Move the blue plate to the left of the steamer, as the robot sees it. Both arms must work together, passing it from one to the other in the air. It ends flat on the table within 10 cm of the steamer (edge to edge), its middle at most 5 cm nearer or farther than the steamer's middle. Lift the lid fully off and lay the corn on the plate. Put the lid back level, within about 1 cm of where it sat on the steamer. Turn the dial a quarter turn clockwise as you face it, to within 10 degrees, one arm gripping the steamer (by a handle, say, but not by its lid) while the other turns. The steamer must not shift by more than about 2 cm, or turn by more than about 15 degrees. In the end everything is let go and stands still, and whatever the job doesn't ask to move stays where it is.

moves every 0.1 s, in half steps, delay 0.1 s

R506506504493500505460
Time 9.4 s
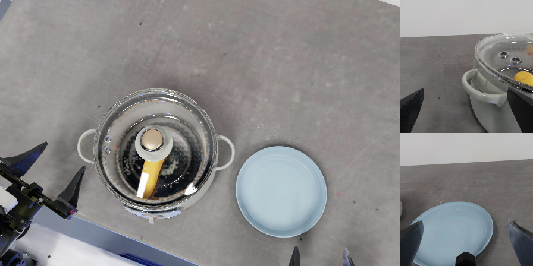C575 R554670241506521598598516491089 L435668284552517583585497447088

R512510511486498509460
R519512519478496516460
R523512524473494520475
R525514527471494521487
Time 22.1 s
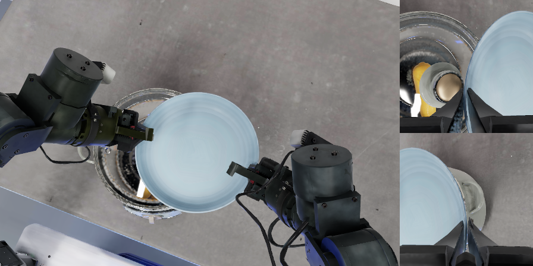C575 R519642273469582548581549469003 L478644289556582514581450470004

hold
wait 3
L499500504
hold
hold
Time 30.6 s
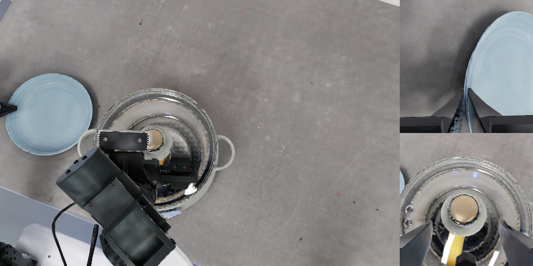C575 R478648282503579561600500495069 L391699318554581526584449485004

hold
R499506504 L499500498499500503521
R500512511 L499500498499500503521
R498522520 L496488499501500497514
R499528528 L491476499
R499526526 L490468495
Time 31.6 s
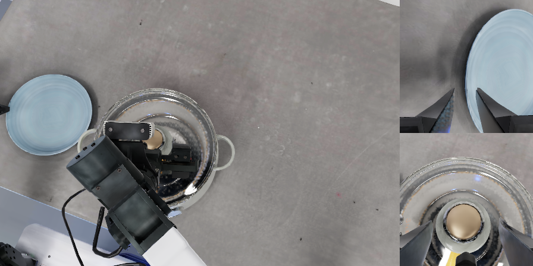C575 R479655287505579561600498494069 L387695316552582524585450485023

R496508508 L497480499
R497508510 L496480499
R498510511 L496478499
R497508510 L496480499
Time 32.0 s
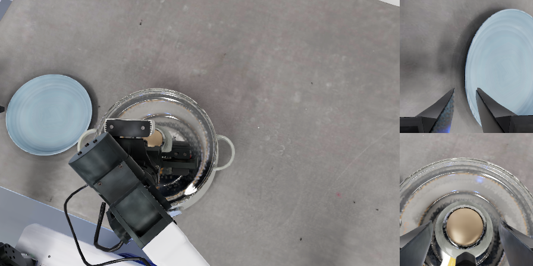C575 R479657289505579561600499494069 L386693315552582523585450485023

R498504505499500504460 L500484500
R497502503499500504460 L503490501
R497500503499500503460 L503490503
R499498503501500502460 L504492505
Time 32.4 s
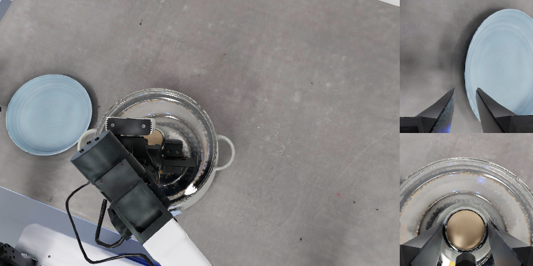C575 R478658290504579561600499495045 L385691315552582523585450484023

R499500503501500502460 L504492505
R499500503501500502460 L503492503
L503492503
L501496502
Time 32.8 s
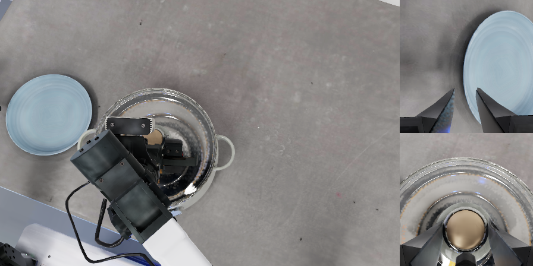C575 R478658290504579561600499495045 L385690315553581524585450484023

hold
hold
hold
hold
R500488500 L517486494499500504535
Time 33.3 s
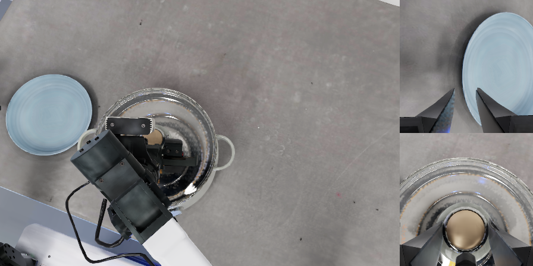C575 R478658290504579561600499495045 L385690315553581525585449484023

R501476502 L536472487498502507535
R511452496 L560452479498504513521
R524428489 L578444470496504518500
R546434481506502500490 L572446470496502518500
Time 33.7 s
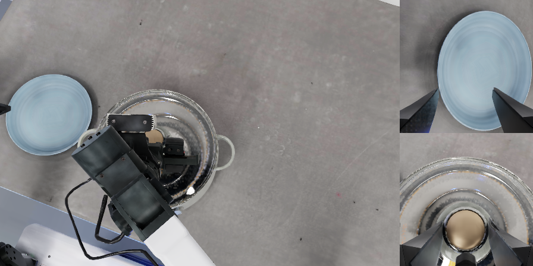C575 R479656289503582557600499496045 L394682312549583524587454483058

R564446477511502500490 L559458475495500517500
R570458477510502499490 L553464475495500515500
R542464492511500500490 L530478483497500510500
R538466493513500502490 L534482484497500510500
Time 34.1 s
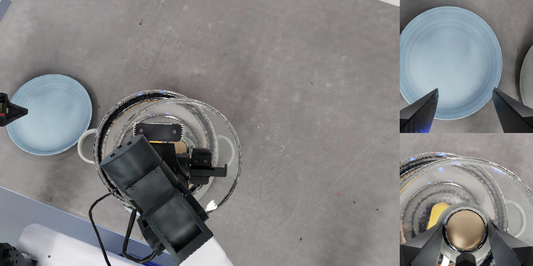C575 R490652283504583556600498495045 L407673308543588522590461481058

R548468485514500504490 L545478482496500514500
R563468480511502500490 L558468477499502515500
R544464493513502500490 L533480486498500511500
R540468494513500502490 L535484485498498511500
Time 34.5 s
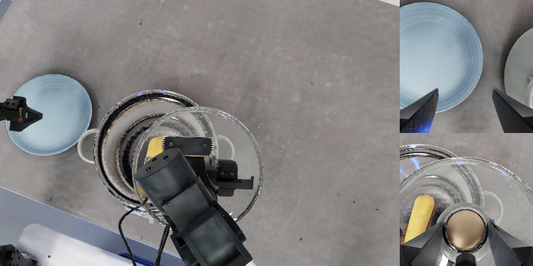C575 R500651278504583556600499495045 L416668304538590520592466479058

R548470487513500502490 L546484481498500513500
R565468481513502500490 L560478477499502515500
R544468493513502500490 L534486488500498513500
R540470492513500502490 L536490487500496513500
